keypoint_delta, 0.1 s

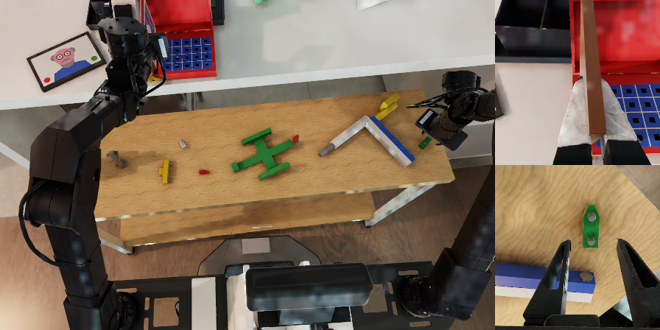R 501 835 426, 17 97 19, 73 1 -69, 41. L -220 570 546, -9 30 95, 100 -1 9, 8. Camera 705, 0 93 38, 100 0 0

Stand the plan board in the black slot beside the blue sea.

R500500500497500503503500497 L501512500492498500508497501
